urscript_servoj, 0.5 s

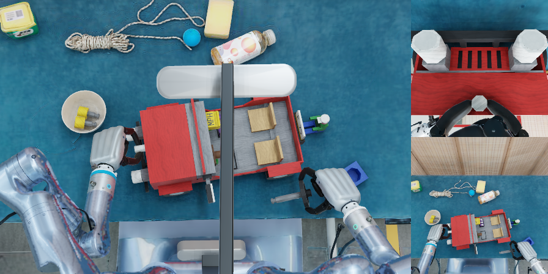R joints 21 -68 -16 -114 -79 69 -11, 219 -231 102, -16 78 -60, 98 18 -3, 65, tips -38 89 125, -52 139 137, -53 87 95, -55 85 65, -70 83 53. L joints -58 -90 17 -123 25 105 4, 328 178 122, 13 -78 -62, 99 16 0, 16, tips 19 102 111, 43 111 135, 38 76 82, 48 75 63, 62 70 51. Camera 49 14 1346, 25 0 -97, 0 -100 0
servoj([0.3603, -1.1839, -0.2794, -1.9950, -1.3741, 1.2064, -0.1849]) # right
rq_move(78) # right
set_thumb([-0.038, 0.089, 0.125]) # right
set_index([-0.052, 0.139, 0.137]) # right
set_middle([-0.053, 0.087, 0.095]) # right
set_ring([-0.055, 0.085, 0.065]) # right
set_little([-0.070, 0.083, 0.053]) # right
servoj([-1.0147, -1.5684, 0.2964, -2.1420, 0.4420, 1.8248, 0.0785]) # left
rq_move(213) # left
set_thumb([0.019, 0.102, 0.111]) # left
set_index([0.043, 0.111, 0.135]) # left
set_middle([0.038, 0.076, 0.082]) # left
set_ring([0.048, 0.075, 0.063]) # left
set_little([0.062, 0.070, 0.051]) # left

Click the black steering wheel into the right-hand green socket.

servoj([0.6596, -1.0938, -0.1239, -2.1686, -1.0135, 1.0836, -0.2501]) # right
rq_move(201) # right
rq_move(255) # left
set_thumb([0.019, 0.101, 0.111]) # left
